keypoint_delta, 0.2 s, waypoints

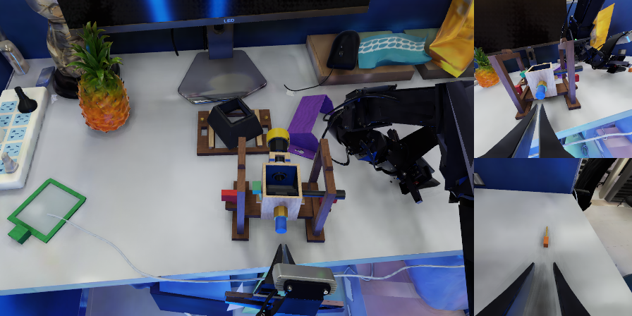R 368 584 398, 86 51 -6, -2 -8 -100, 28. L 70 538 228, 3 0 100, 98 19 -3, 6. Camera 607, 0 80 61, 100 0 0

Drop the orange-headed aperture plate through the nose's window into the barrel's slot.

R508509496510479502510483511 L500500500496499500505501500
